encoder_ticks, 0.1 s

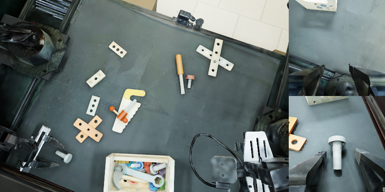R joints -81 28 37 89 59 -153, 325 -233 18, 5 88 -48, 100 -4 3, 48. L joints 33 -24 28 -1 80 11, 132 266 209, 3 -8 -100, -93 -38 1, 47. Camera 153 18 779, -17 -7 -98, -35 94 0
1132,2363,2472,3064,2717,306,48,2425,1778,2371,2033,2960,2169,47

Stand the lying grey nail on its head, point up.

1126,2370,2479,3062,2728,305,50,2425,1778,2371,2033,2960,2169,48
